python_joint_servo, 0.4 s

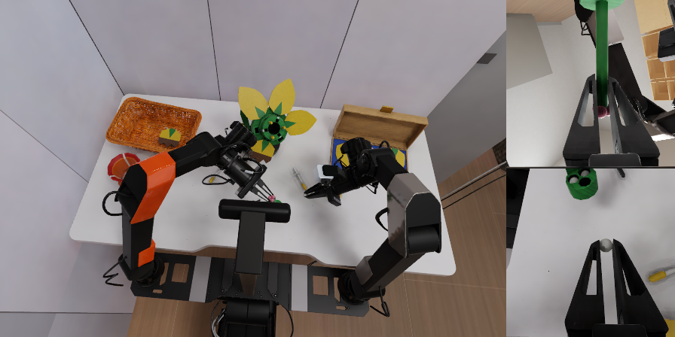R joints 12 98 -71 57 49 -82, 224 -152 117, -14 74 -66, 99 12 -6, 10. L joints -45 111 -94 44 -57 -104, 178 -40 177, -43 -78 -44, 78 -57 25, 9. Camera -106 -4 889, 46 2 -89, 8 -100 1
right.servo_j([0.213, 1.717, -1.247, 1.000, 0.847, -1.431])
right.gripper.move(0.010)
left.servo_j([-0.790, 1.930, -1.636, 0.760, -1.000, -1.818])
left.gripper.move(0.009)

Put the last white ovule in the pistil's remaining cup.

right.servo_j([0.326, 1.732, -1.222, 0.947, 0.943, -1.571])
right.gripper.move(0.005)
left.gripper.move(0.000)
